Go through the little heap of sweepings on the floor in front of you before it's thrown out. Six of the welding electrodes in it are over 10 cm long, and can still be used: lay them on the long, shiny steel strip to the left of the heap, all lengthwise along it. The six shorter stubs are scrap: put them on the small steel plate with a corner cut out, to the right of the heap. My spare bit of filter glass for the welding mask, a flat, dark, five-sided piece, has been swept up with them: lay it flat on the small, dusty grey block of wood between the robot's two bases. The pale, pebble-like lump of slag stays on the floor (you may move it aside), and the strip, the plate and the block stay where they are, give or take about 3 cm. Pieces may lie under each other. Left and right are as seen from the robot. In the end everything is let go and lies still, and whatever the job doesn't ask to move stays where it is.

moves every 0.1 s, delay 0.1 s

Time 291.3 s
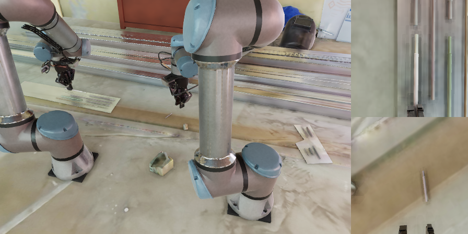C541 R500689489500600500431500573024 L362694533500600500470500405004

R477502493500492500500
R488501496500496500500
R494501498
R497500499
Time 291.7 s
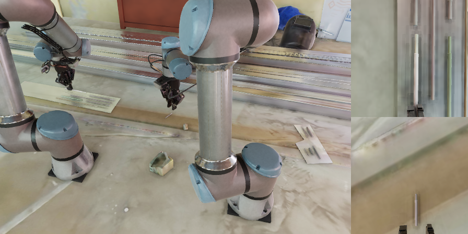C541 R495690488500600500427500568024 L362694533500600500470500405004

hold
hold
hold
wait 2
R498503497500500500486 L500506500
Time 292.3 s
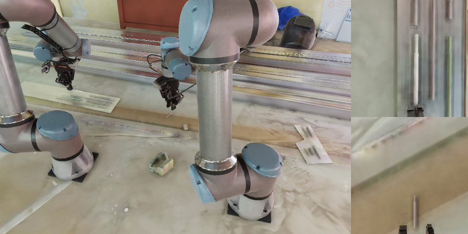C541 R494690488500600500426500568024 L362694533500600500470500405004

R495506494500500500486 L500511500
R493510492500500500486 L500513500
R492514490 L500512500
R493516491500500500493 L500509500500500500514
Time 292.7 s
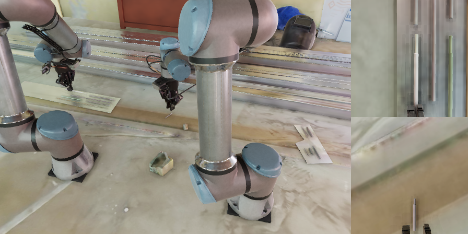C541 R493691487500600500426500567010 L362696533500600500470500405004

R494518492 L500506500500500500510
R496520494 L500504500500500500510
R498521495 L500503500500500500510
R499518497 L500498500500500500506
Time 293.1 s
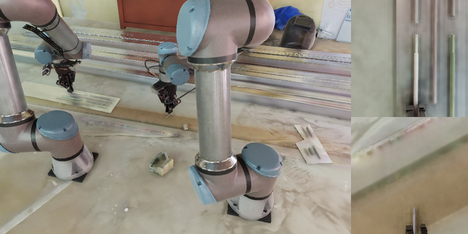C541 R491695485500600500426500567010 L362697533500600500470500405016

R500515498 L500494500
R500510498 L500489500
R500507499 L500484500
R500504498 L500479501500500500540
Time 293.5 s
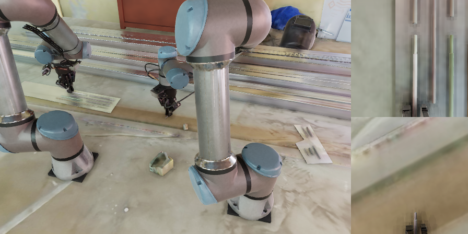C541 R491698485500600500426500567010 L362696533500600500470500405014

R500503498 L500477501500500500540
R501502498499500500490 L500475501500500500540
R501501499499500500490 L500475501500500500540
R501501499500500500490 L500474501500500500540
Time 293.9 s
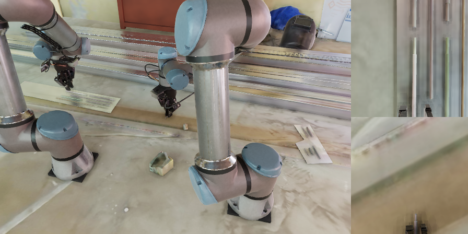C541 R491699485500600500426500567010 L362691533500600500470500405036

L500474501500500500540
R501500500500500500495 L500480501500500500537
L500481501500500500534
L500482501500500500530
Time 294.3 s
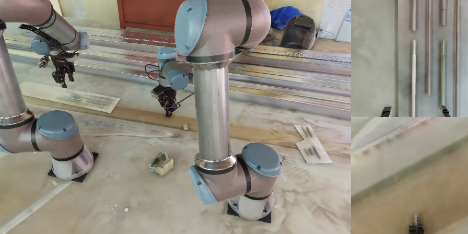C541 R491699485500600500426500567003 L362686533500600499470499405068

L500483501500500500520
R501497500 L500480501500500500506
R501494500 L500478500
R501488500 L500476500
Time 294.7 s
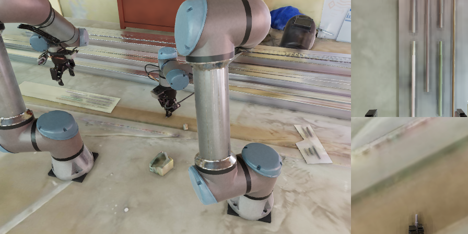C541 R491699484500600500426500567003 L362682533500600499470499405088

R500483501 L500475500
R500478502 L500474501
R499475502 L500474501
R500480502 L500480501
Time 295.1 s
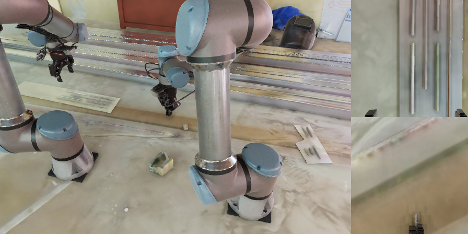C541 R492695484500600499426501567003 L362677533500600499470499405088

R500485502 L500486501
R499490502 L500491500
R499494502 L500494500
R499495502 L500496500
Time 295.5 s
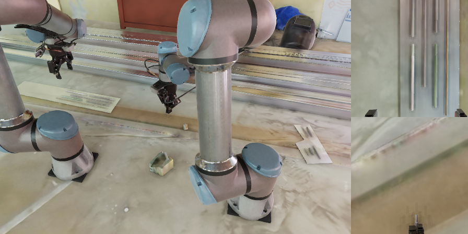C541 R492693484500600499426501567003 L362673533500600499470499405088

R499497502
R500498502
hold
hold
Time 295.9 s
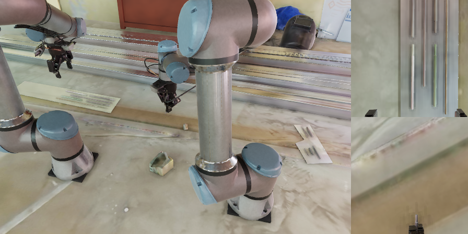C541 R491692485500600500426500567003 L362673533500600499470499405088

hold
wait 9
R504501501500502500498
R514500505500505500498
R531500512500511500498
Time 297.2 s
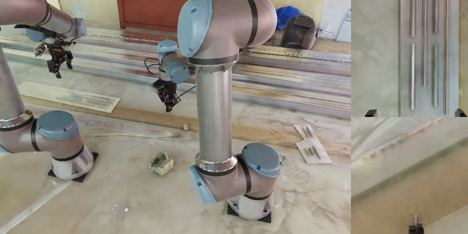C541 R492692485500600500426500568003 L362673533500600499470499405088

R552499520500518500498
R574498526500526500498
R597498529500533500498
R618498528500540500498
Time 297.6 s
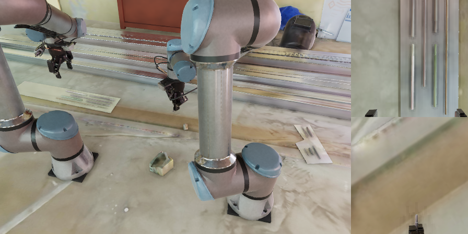C541 R506692490500600499439501579003 L362673533500600499470499405088

R637498524500546500498
R610498516501537500498
R621499508501541500498
R631499498501546500498
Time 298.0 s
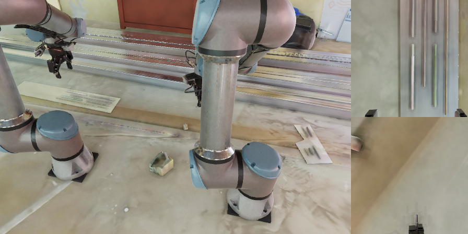C541 R535692495500600499469501595003 L362673533500600499470499405088

R606499496501537500498
R621499486500543500498
R631499473500548500498
R606499475500539500498
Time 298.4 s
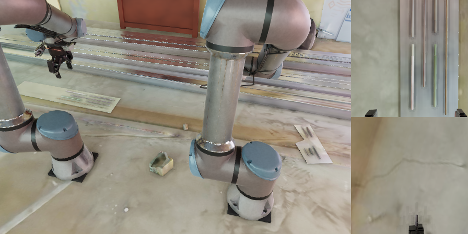C541 R564692493500600500504500600003 L362673533500600499470499405088

R618500462500545500498
R623500449500549500498
R598500456500540500498
R604500443500545499498
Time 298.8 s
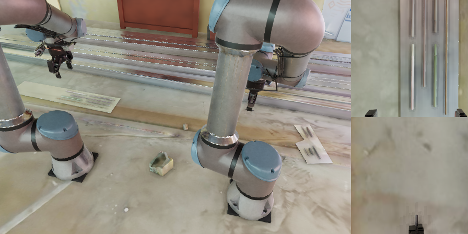C541 R593693483500600499541501591003 L362673533500600499470499405088

R605501430500548499498
R582500442501539499498
R585501430501543499498
R581501422501545500498
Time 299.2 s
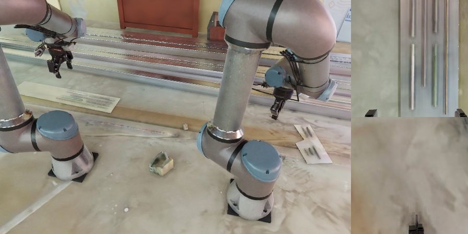C541 R615693469500600499570500571003 L362673533500600499470499405088

R581501412500548500498
R576501406500549500498
R566502406500547500498
R554502412500543500498
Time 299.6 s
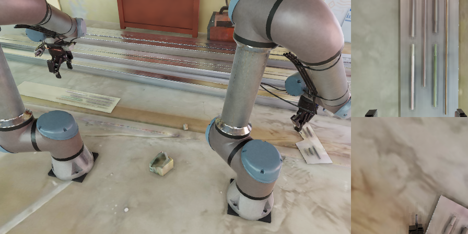C541 R634694448499600500592501538003 L362673533500600499470499405088

R542501423500537499498
R531501437500530499498
R521500454500522499498
R513500471500514499498
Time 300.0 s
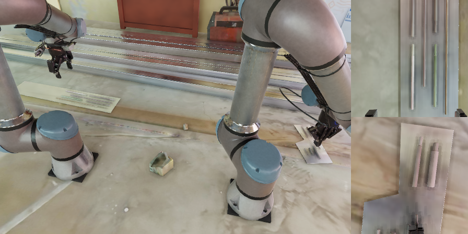C541 R644694430500600500600500510003 L362673533500600499470499405088

R507499483500508500498
R504499492500504500498
R502499496
R501499498
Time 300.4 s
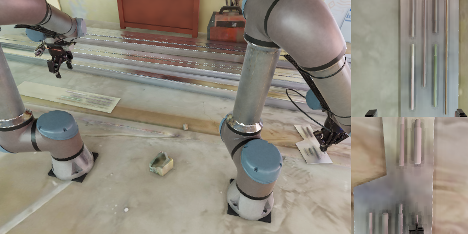C541 R646694426500600500600500503003 L362673533500600499470499405088

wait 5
R500505500500501500498
R499511500
R499512500
R498513500
